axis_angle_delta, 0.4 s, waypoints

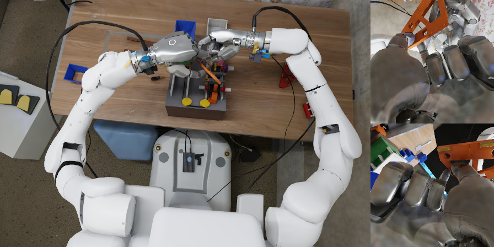R 458 23 348, -63 60 -50, -76 -61 23, 6, tips -55 -153 231, -53 -165 231, -29 -143 139, -8 -144 134, 11 -149 126. L 408 0 393, -2 -68 -73, 72 -52 46, 6, tips -58 159 216, -58 173 217, -33 153 124, -12 156 120, 8 161 112. Camera 107 43 1037, 20 2 -98, 8 -100 0

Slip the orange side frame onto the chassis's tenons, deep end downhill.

right rotation: -0.21 0.85 0.49 0.1; gripper: 1.9; thumb: 0.0 0.0 0.0; index: 0.0 0.0 0.0; little: 0.0 0.0 0.0
left position: 0.0 0.0 0.0; rotation: -0.18 0.21 0.96 0.1; gripper: 0.0; ring: 0.0 0.0 0.0
